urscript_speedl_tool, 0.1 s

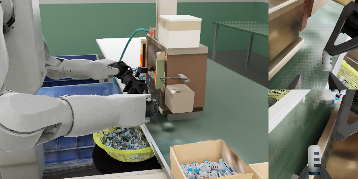R 66 458 995, 12 42 90, 6 -91 41, 13. L 47 445 1064, 54 39 -75, -73 -23 -64, 31. Camera 527, 0 35 93, 100 0 0

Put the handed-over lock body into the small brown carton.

speedl(in_tool([-0.167, -0.054, -0.227, 0.38, -0.32, 0.32]), a=5) # right
rq_move(255) # right
speedl(in_tool([-0.103, -0.144, -0.214, 0.86, -0.20, -0.29]), a=5) # left
rq_move(161) # left
